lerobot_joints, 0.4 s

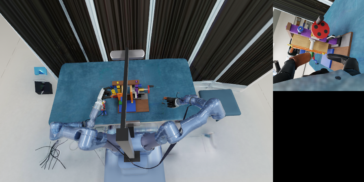R joints 29 -41 32 -103 -57 -24 107, 353 -280 168, 53 84 -12, 22 -28 -94, 30, tips 3 101 112, -8 127 135, -13 79 74, -29 85 66, -47 88 59. L joints -18 -81 -22 -113 70 60 -24, 386 134 252, 15 -99 5, 99 15 3, 21, tips -3 103 111, 14 125 133, 23 76 91, 36 82 75, 55 87 71. Camera -157 -29 1265, 47 -2 -88, -5 -100 -1
{"right_j1.pos": 29.1, "right_j2.pos": -40.8, "right_j3.pos": 31.6, "right_j4.pos": -102.7, "right_j5.pos": -57.0, "right_j6.pos": -24.2, "right_j7.pos": 107.4, "right_grip.pos": 30, "right_thumb_x.pos": 2.6, "right_thumb_y.pos": 100.6, "right_thumb_z.pos": 112.0, "right_index_x.pos": -8.4, "right_index_y.pos": 126.8, "right_index_z.pos": 134.9, "right_middle_x.pos": -12.8, "right_middle_y.pos": 78.6, "right_middle_z.pos": 73.8, "right_ring_x.pos": -29.0, "right_ring_y.pos": 84.6, "right_ring_z.pos": 65.9, "right_little_x.pos": -46.6, "right_little_y.pos": 87.6, "right_little_z.pos": 58.9, "left_j1.pos": -18.0, "left_j2.pos": -81.4, "left_j3.pos": -21.7, "left_j4.pos": -113.0, "left_j5.pos": 70.3, "left_j6.pos": 60.0, "left_j7.pos": -23.9, "left_grip.pos": 20, "left_thumb_x.pos": -2.6, "left_thumb_y.pos": 102.9, "left_thumb_z.pos": 110.5, "left_index_x.pos": 14.5, "left_index_y.pos": 124.8, "left_index_z.pos": 133.4, "left_middle_x.pos": 22.8, "left_middle_y.pos": 75.7, "left_middle_z.pos": 91.4, "left_ring_x.pos": 36.4, "left_ring_y.pos": 81.6, "left_ring_z.pos": 75.5, "left_little_x.pos": 54.8, "left_little_y.pos": 87.4, "left_little_z.pos": 71.4}

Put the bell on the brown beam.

{"right_j1.pos": 29.1, "right_j2.pos": -40.8, "right_j3.pos": 31.6, "right_j4.pos": -102.7, "right_j5.pos": -57.0, "right_j6.pos": -24.2, "right_j7.pos": 107.4, "right_grip.pos": 36, "right_thumb_x.pos": 2.6, "right_thumb_y.pos": 100.7, "right_thumb_z.pos": 111.9, "right_index_x.pos": -8.4, "right_index_y.pos": 126.5, "right_index_z.pos": 134.9, "right_middle_x.pos": -12.8, "right_middle_y.pos": 78.6, "right_middle_z.pos": 73.8, "right_ring_x.pos": -28.9, "right_ring_y.pos": 84.6, "right_ring_z.pos": 65.8, "right_little_x.pos": -46.6, "right_little_y.pos": 87.6, "right_little_z.pos": 58.8, "left_j1.pos": -19.5, "left_j2.pos": -81.4, "left_j3.pos": -22.6, "left_j4.pos": -111.5, "left_j5.pos": 69.0, "left_j6.pos": 59.0, "left_j7.pos": -24.6, "left_grip.pos": 0, "left_thumb_x.pos": -2.5, "left_thumb_y.pos": 102.8, "left_thumb_z.pos": 110.7, "left_index_x.pos": 14.4, "left_index_y.pos": 124.1, "left_index_z.pos": 133.2, "left_middle_x.pos": 22.8, "left_middle_y.pos": 75.7, "left_middle_z.pos": 91.4, "left_ring_x.pos": 36.4, "left_ring_y.pos": 81.6, "left_ring_z.pos": 75.5, "left_little_x.pos": 54.8, "left_little_y.pos": 87.4, "left_little_z.pos": 71.4}
